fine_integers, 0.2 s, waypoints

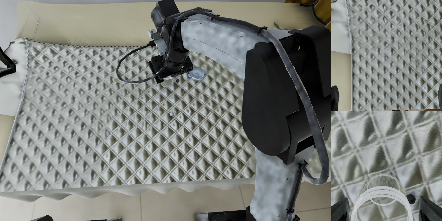R 433 -49 44, 24 11 -96, 39 -92 0, 68. L 276 278 293, 45 -1 -89, -1 -100 1, 98. Camera 57 -6 556, 44 -5 -90, -6 -100 3
43274,-4920,4396,-29975,-6077,-4012,6757,27641,27809,29331,30444,-82,7191,9811

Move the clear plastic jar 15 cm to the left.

43315,-4922,4369,-29980,-6056,-4050,6806,27636,27800,29343,30440,-83,7194,9820
